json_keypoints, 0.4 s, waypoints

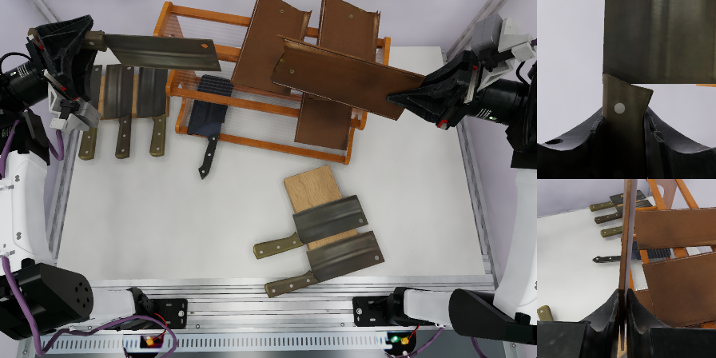R 339 -191 438, 35 93 -10, 94 -35 0, 6. L 457 293 433, 51 -86 7, 1 -7 -100, 30. Camera 56 15 885, 31 -2 -95, -1 -100 1
{"right": {"points": [297.2, -303.2, 450.3, 326.6, -186.8, 437.7, 350.9, -195.9, 437.9]}, "left": {"points": [396.4, 396.5, 425.1, 457.3, 291.4, 408.7, 456.8, 295.1, 458.2]}}

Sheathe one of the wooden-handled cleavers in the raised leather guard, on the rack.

{"right": {"points": [295.9, -291.7, 448.8, 324.6, -175.4, 436.1, 343.6, -181.8, 436.1]}, "left": {"points": [393.7, 386.8, 438.1, 455.3, 283.4, 439.5, 454.6, 285.2, 459.4]}}
